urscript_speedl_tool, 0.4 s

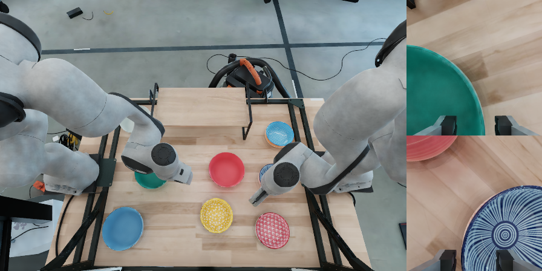R 246 858 176, 8 99 8, 74 -12 66, 36. L -159 847 223, -12 99 4, 94 13 -31, 35. Camera 920, -1 90 43, 100 2 0

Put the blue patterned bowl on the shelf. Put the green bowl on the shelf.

speedl(in_tool([0.000, -0.003, 0.005, -0.01, 0.00, -0.01]), a=5) # right
rq_move(255) # right
speedl(in_tool([0.000, 0.003, 0.004, 0.01, 0.00, 0.01]), a=5) # left
rq_move(255) # left
